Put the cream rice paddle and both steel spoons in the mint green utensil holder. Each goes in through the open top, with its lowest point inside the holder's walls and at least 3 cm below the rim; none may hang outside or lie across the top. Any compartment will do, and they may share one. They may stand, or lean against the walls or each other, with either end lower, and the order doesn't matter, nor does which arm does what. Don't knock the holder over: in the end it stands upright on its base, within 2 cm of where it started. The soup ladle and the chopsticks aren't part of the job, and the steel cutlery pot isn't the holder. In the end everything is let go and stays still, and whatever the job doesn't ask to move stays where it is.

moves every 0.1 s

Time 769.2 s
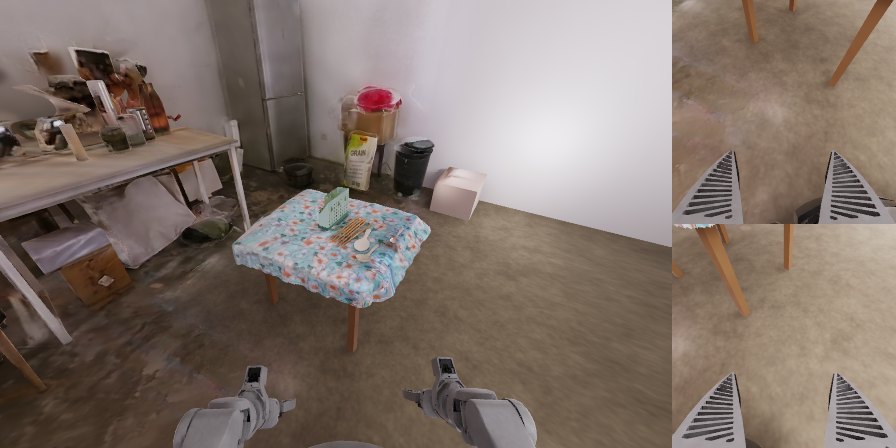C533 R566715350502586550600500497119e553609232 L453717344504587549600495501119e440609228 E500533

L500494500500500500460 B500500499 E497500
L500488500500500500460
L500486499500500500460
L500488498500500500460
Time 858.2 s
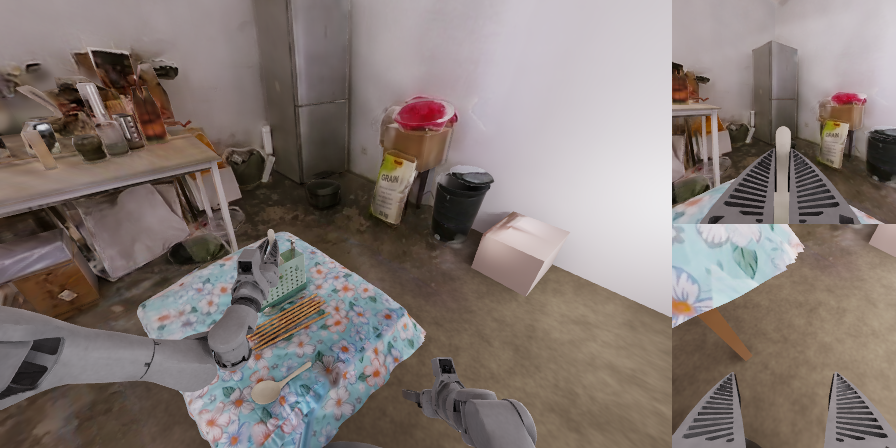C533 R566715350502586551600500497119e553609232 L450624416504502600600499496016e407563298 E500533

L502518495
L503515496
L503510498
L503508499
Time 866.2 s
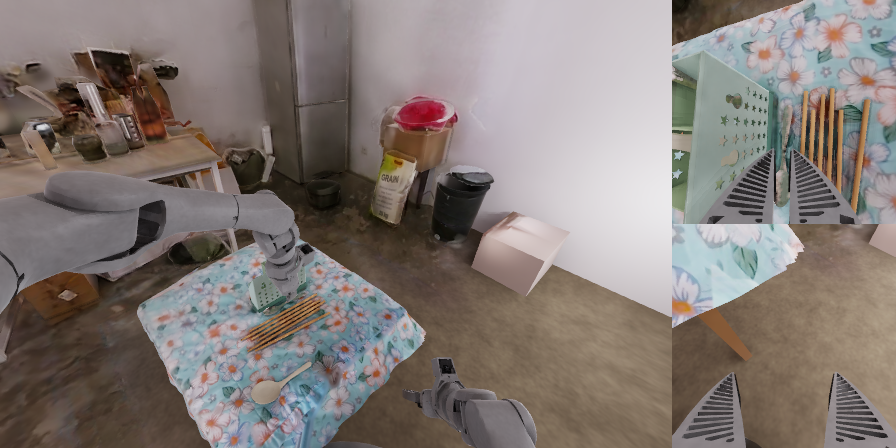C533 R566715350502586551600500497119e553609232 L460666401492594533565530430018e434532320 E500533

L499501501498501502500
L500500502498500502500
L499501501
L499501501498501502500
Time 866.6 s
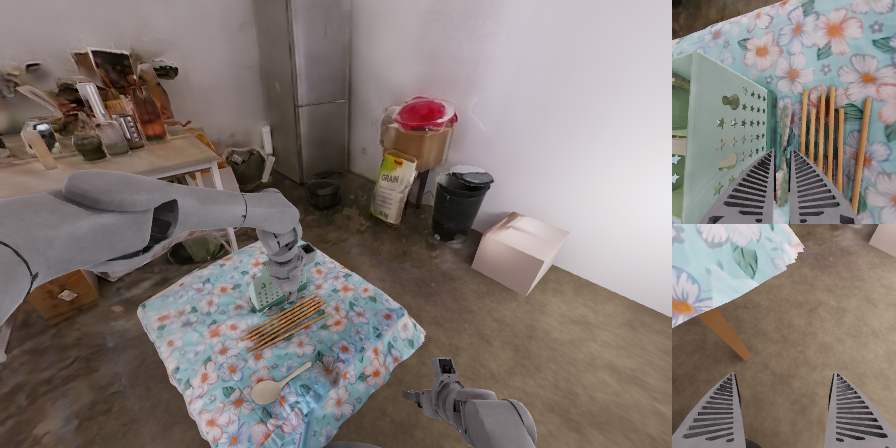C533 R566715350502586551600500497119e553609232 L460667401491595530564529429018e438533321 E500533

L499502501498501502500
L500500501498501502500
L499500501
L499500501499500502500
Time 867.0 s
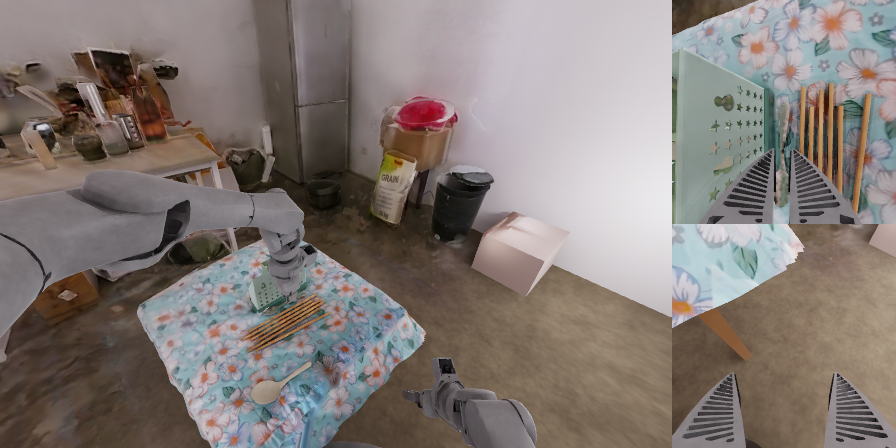C533 R566715350502586551600500497119e553609232 L460668401489595528563528427018e442533321 E500533

hold
hold
hold
hold
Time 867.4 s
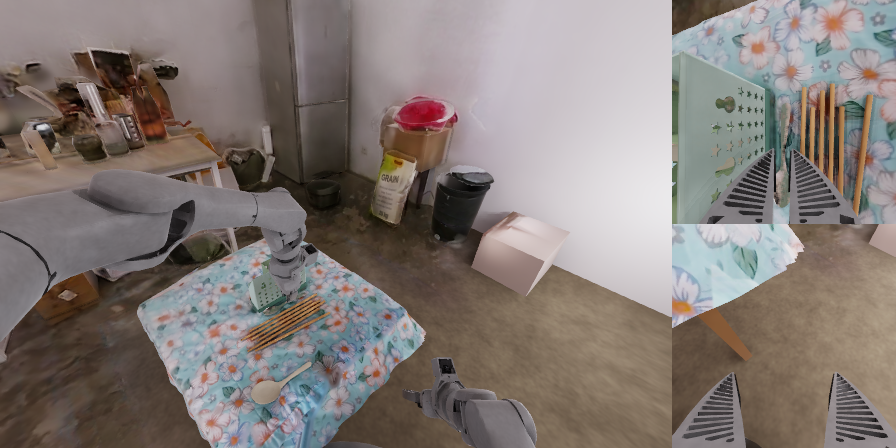C533 R566715350502586551600500497119e553609232 L460668401489595528562529427018e443533321 E500533

hold
hold
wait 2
L499506502
L499510503
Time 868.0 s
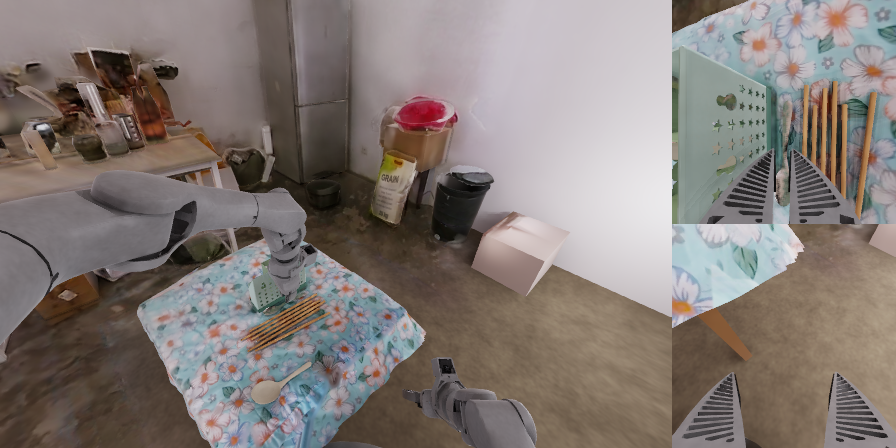C533 R566715350502586551600500497119e553609232 L459669402488595528562529427018e444534321 E500533

L501513503
L502512502
L502509501
L502508502
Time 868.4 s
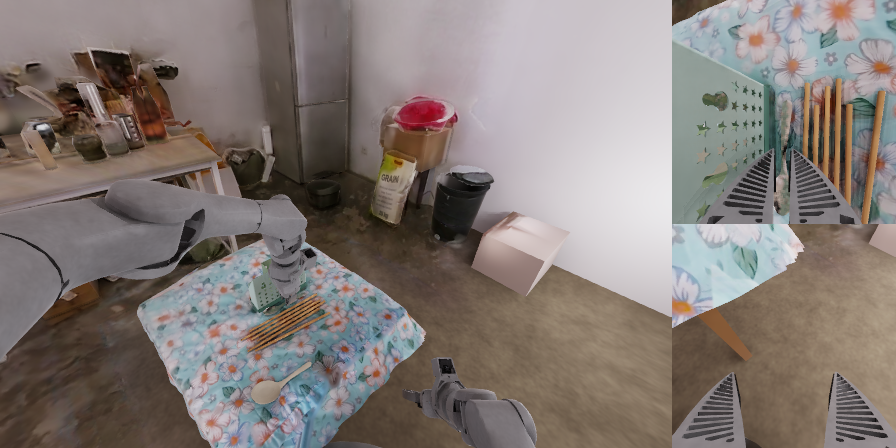C533 R566715350502586551600500497119e553609232 L459672402488595528562529427018e447537321 E500533

L501509503
L501509502
L502507501
L502505501
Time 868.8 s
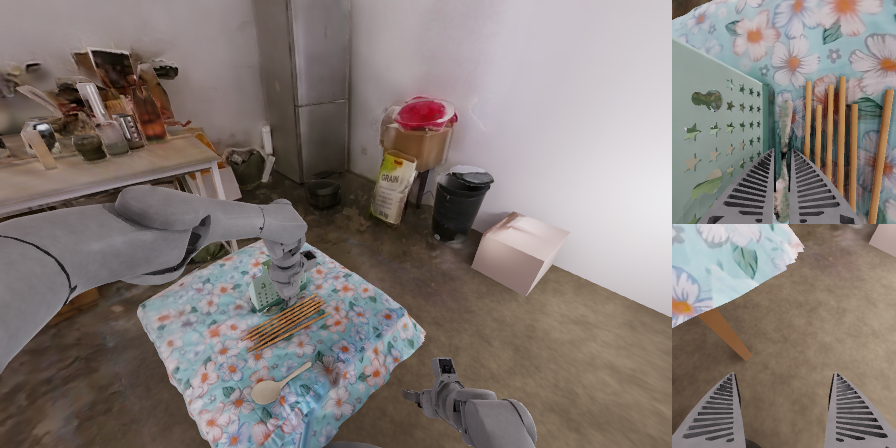C533 R566715350502586551600500497119e553609232 L458675403488595528562529427018e449539321 E500533

L502503501
L502502501
L502502501500501499492
L502502501500501499492
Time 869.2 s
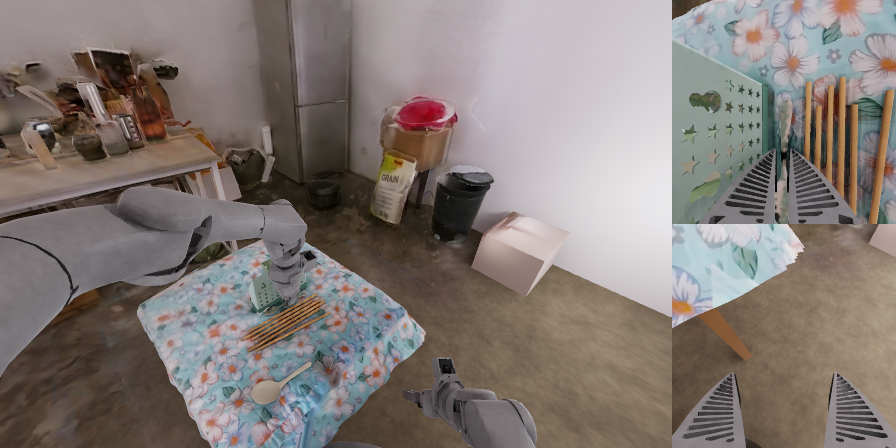C533 R566715350502586551600500497119e553609232 L458675403488595528562529427014e449539321 E500533

L502502501
L501501500
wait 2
L501501500
L501502500
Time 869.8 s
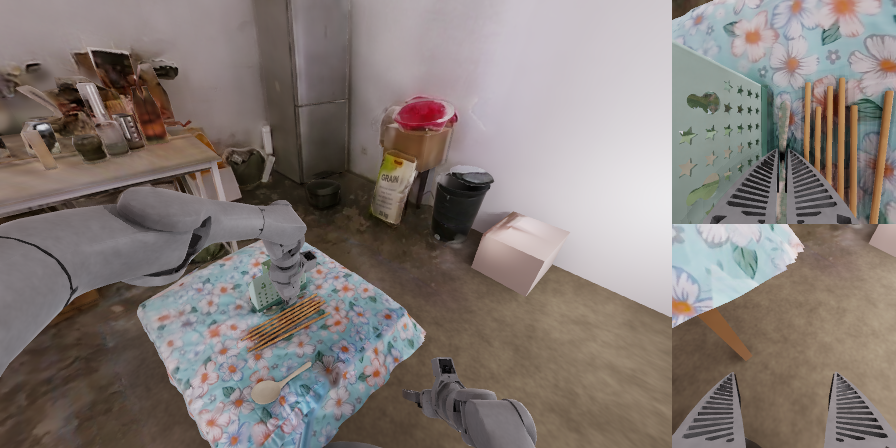C533 R566715350502586551600500497119e553609232 L459675403489595528562528427009e449539321 E500533

L500501500500500500491
L500501500500500500491
L500501500500500500493
L500501500500500500493
L500501500500500500493
L501495498
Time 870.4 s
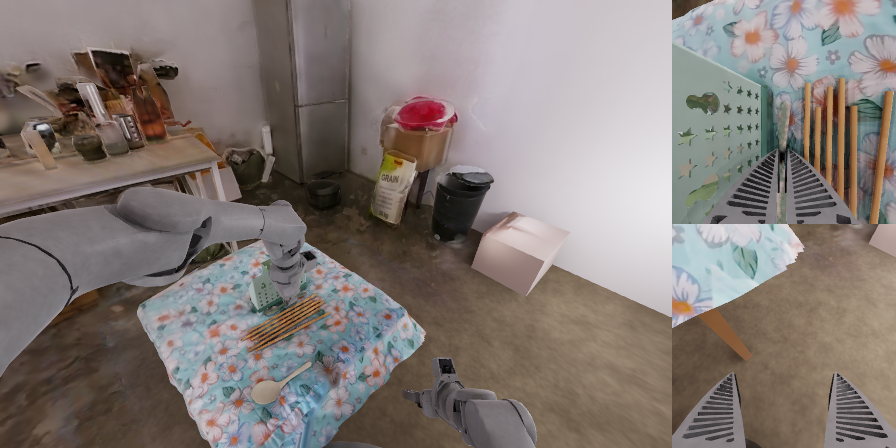C533 R566715350502586551600500497119e553609232 L459675403489595528562529427008e449539321 E500533

L501490497
L501485496
L500485498
L499491499
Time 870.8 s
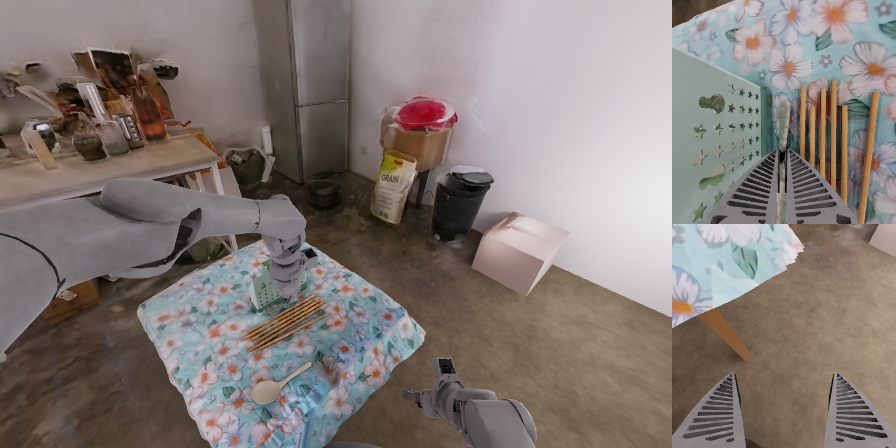C533 R566715350502586551600500497119e553609232 L460672402489595528562528427008e445536321 E500533

L498496500
L499498501
L500498501
L500498501
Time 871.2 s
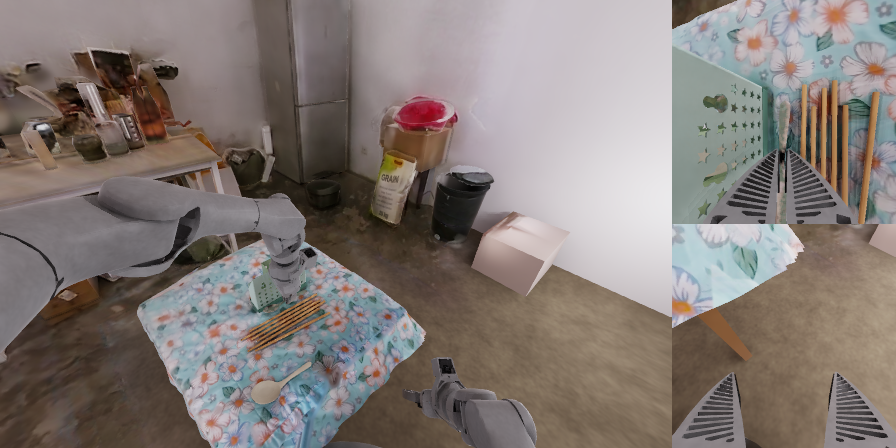C533 R566715350502586551600500497119e553609232 L459671402489595528562529427008e445535321 E500533

L500498500
hold
hold
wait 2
L500495499501498498493
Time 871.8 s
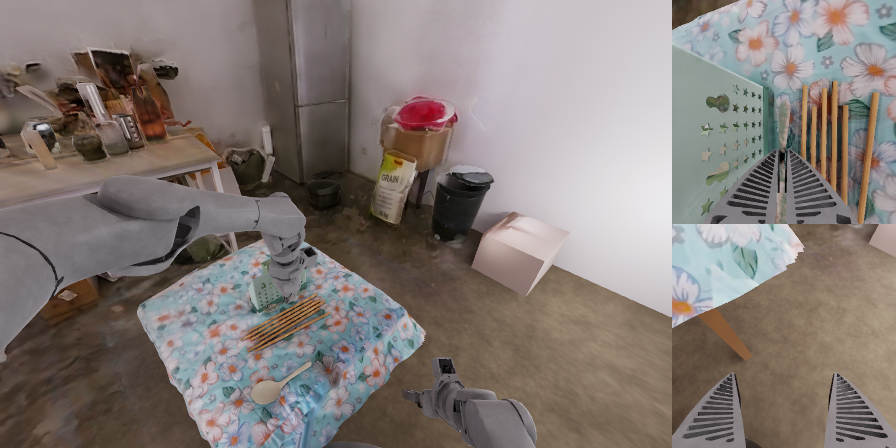C533 R566715350502586551600500497119e553609232 L460670402489595528563528427008e444535321 E500533

L500489498502497495493
L497486497503497494493
L497485498504497494493
L498485499504497494493
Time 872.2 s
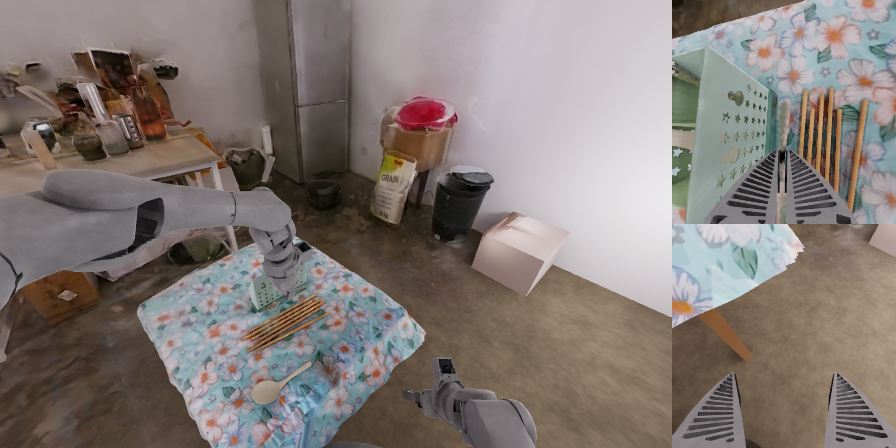C533 R566715350502586551600500497119e553609232 L460665400496595531568526431008e432532319 E500533

L498491500503498496493
L498491500503498496493
L500488500503498494493
L499485500504497493493
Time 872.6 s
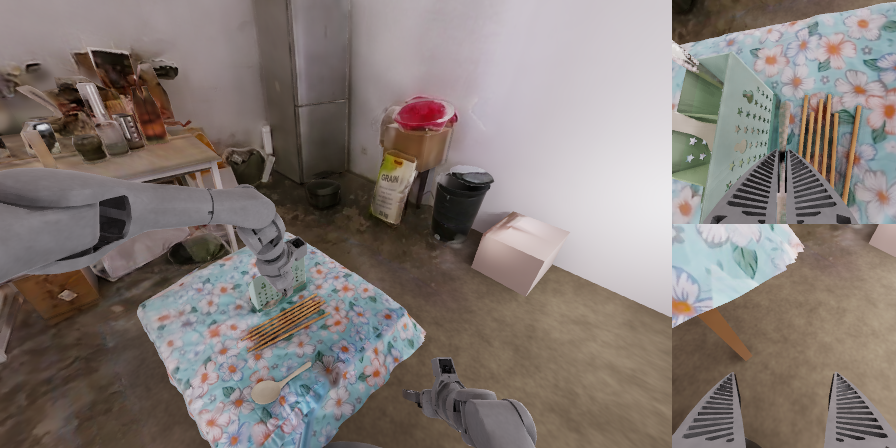C533 R566715350502586551600500497119e553609232 L460661399501594535571524434008e423530316 E500533

L498484501504497494493
L498485500504497494493
L498485501504497493493
L497486501504496493493
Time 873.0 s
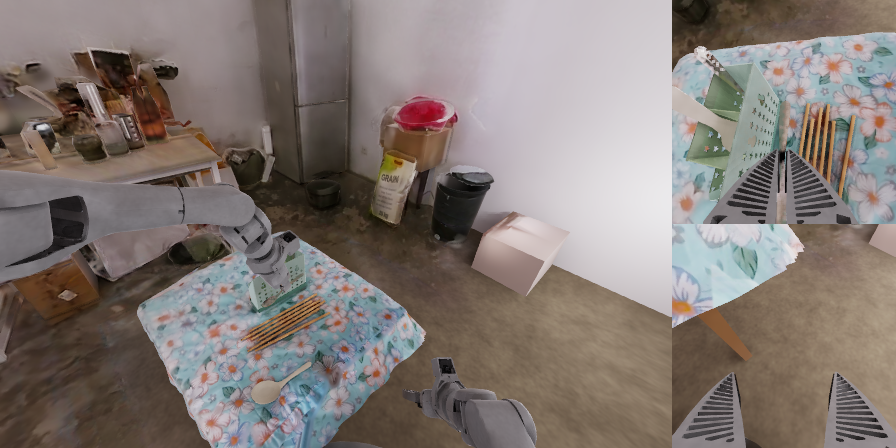C533 R566715350502586551600500497119e553609232 L460655399507592539575521437008e414528312 E500533

L496485501504496493493
L497485501504497493493
L497486501504497494493
L497485502504497494493
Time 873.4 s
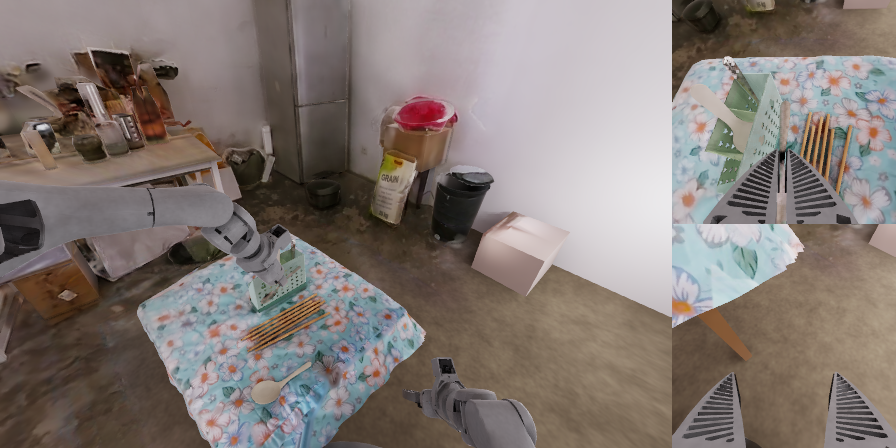C533 R566715350502586551600500497119e553609232 L458649399514588545580516442008e405527306 E500533

L497485502504496493493
L496485502504496493493
L495486501504497493493
L496489500503497494493
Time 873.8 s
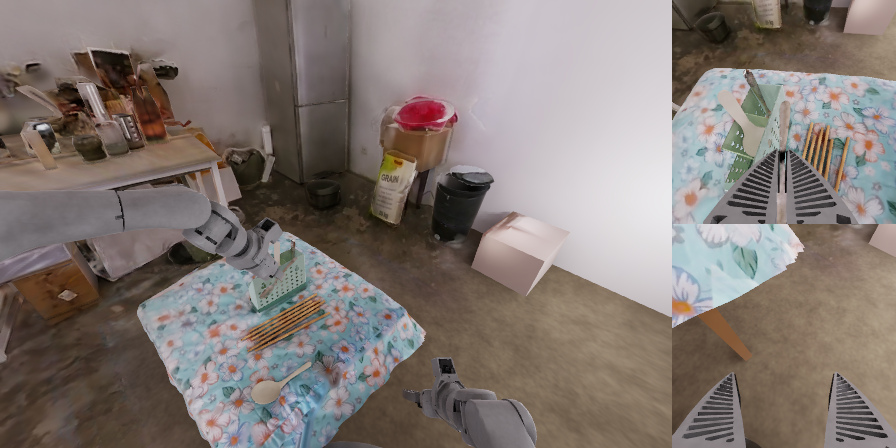C533 R566715350502586551600500497119e553609232 L457642400520584550584512447008e398526300 E500533

L496489501503497494493
L496488502503497493493
L495487502504497493493
L495487502504497493493
